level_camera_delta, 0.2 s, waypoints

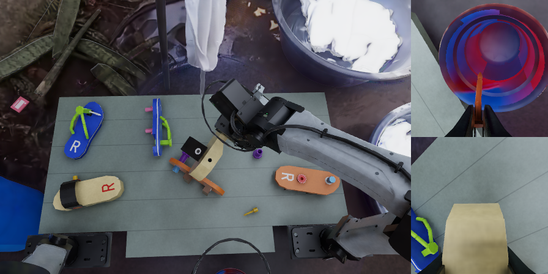R 79 638 232, -15 94 32, 81 30 -51, 34. L 59 675 -160, 24 97 6, -43 16 -89, 10. Camera 883, 2 95 31, 100 -2 0

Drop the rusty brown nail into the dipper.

R504494489489512527466 L502514490496502503490
